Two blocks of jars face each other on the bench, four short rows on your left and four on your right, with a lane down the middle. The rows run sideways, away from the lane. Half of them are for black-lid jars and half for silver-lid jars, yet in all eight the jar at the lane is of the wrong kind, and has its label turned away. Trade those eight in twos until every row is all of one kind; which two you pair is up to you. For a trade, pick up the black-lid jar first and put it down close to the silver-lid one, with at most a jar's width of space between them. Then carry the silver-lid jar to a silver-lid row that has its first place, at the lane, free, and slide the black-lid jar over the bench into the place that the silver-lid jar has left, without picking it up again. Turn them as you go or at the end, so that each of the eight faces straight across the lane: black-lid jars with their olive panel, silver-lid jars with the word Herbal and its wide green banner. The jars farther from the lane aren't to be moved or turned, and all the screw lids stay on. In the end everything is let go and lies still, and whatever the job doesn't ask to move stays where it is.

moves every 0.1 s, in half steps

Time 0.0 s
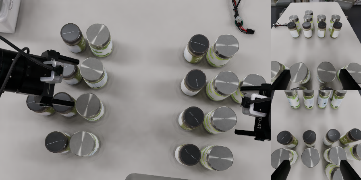C579 R558688274437576515517494598088e606654203 L462688290583555494491502400088e396663232

R500458500
R500416500
R500396504e543430519
R502398502e543422519
R502442502
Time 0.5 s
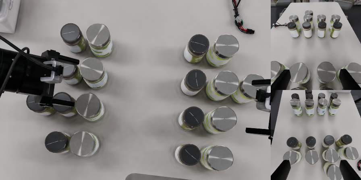C579 R558669274437576514517495598088e612643206 L462688290583555494491502400088e396663232

R500484504
hold
hold
R498502502e500500502
R495504505504494500500e499502506
R487508508508486499500e496504515
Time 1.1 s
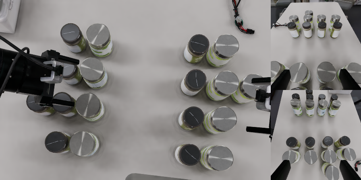C579 R558667274437576515515493599088e613642207 L462688290583555494491502400088e396663232

R479514513510482499500e495508523
R472520517512476499500e492508531
R464524520516470498500e490508537
R458528521518464496500e487508542
R454530520520460496500e486508548
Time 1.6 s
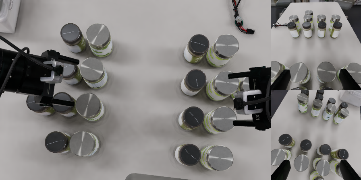C579 R550673278436577508489480597088e611644215 L462688290583555494491502400088e396663232

R450532520523456493500e482506551
R450538520523452491500e480504555
R448540518525448491500e477500559
R448542516527444491500e477496559
R452544516527442487500e473490560
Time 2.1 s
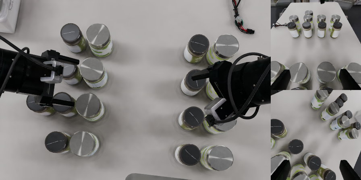C579 R537683283441581498445462574088e605644229 L462688290583555494491502400088e396663232

R457546515528442485500e471486560
R463546512528438485500e471484558
R471546511526438483500e469480558
R480544515526438481500e468474556
R490544517526438479500e468472552
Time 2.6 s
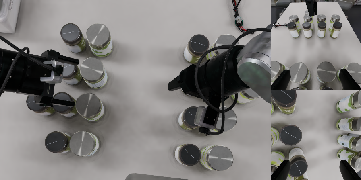C579 R529696287461591490409462514088e597638245 L462688290583555494491502400088e396663232

R498540520523440477500e467470548
R507536521521442475500e469470542
R515530524521446477500e472470538
R521526524517450478500e476468531
R525522525516454478500e475470529
